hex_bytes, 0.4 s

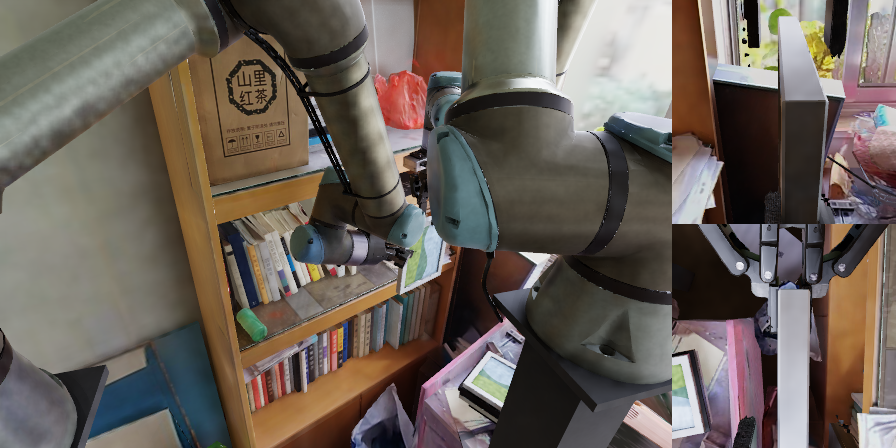R 227 434 810, -1 100 0, -57 0 82, 39. L 172 516 772, 75 41 51, 57 -1 -82, 17. Camera 967, 0 49 87, 100 0 0

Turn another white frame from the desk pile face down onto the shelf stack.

81380C83D804822803FFD800800800800800800FFB
